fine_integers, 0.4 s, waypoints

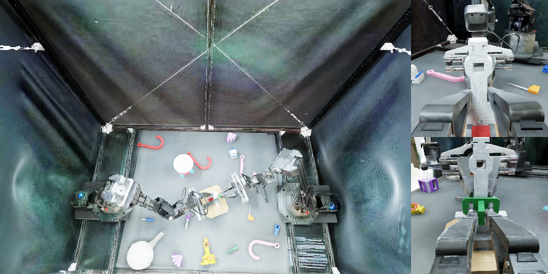R 23 -76 87, -39 92 0, 92 39 -3, 7. L 9 -41 107, 37 -92 -12, -93 -37 -1, 18. Camera -219 16 1240, 44 -1 -90, 1 -100 1
2267,-7603,8695,-9264,-13529,-8951,714,944,-4112,10657,15814,-10835,14157,1759

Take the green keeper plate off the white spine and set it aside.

2599,-8395,8702,-9254,-13551,-8894,0,1020,-4011,10475,15898,-10904,14115,680
